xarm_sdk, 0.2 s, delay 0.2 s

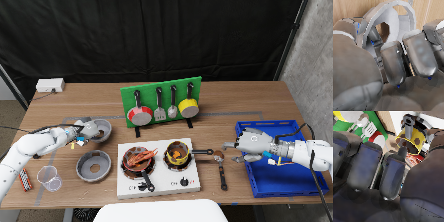R 410 -260 192, 33 31 -89, -62 -64 -45, 35, tips -64 -141 233, -61 -186 234, -30 -144 134, -9 -147 130, 10 -154 122. L 580 325 71, 36 35 -86, 80 -60 9, 3, tips -54 162 218, -55 174 221, -30 153 127, -9 155 124, 10 161 115. Camera -88 3 1013, 66 -3 -75, -4 -100 0
right.set_servo_cartesian([410.1, -260.3, 191.6, -153.1, -1.0, -44.4])
right.set_gripper_position(310)
right.move_thumb(-64.1, -140.6, 233.0)
right.move_index(-60.7, -186.0, 233.7)
right.move_middle(-29.8, -144.4, 133.8)
right.move_ring(-9.0, -146.6, 130.4)
right.move_little(10.0, -153.6, 122.4)
left.set_servo_cartesian([580.3, 325.0, 71.3, 173.8, -29.6, 56.1])
left.set_gripper_position(30)
left.move_thumb(-54.0, 161.9, 218.3)
left.move_index(-55.4, 174.5, 220.6)
left.move_middle(-30.0, 153.3, 127.4)
left.move_ring(-9.1, 155.0, 123.5)
left.move_little(10.2, 160.8, 115.3)

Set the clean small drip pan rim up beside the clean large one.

right.set_servo_cartesian([406.0, -293.1, 131.8, -167.0, -10.6, -31.6])
right.set_gripper_position(303)
right.move_middle(-29.8, -144.3, 134.0)
left.set_servo_cartesian([582.4, 328.0, 31.6, 174.2, -30.0, 56.2])
left.set_gripper_position(0)
left.move_thumb(-54.1, 161.6, 218.5)
left.move_index(-55.5, 174.8, 220.7)
left.move_ring(-9.0, 155.0, 123.6)
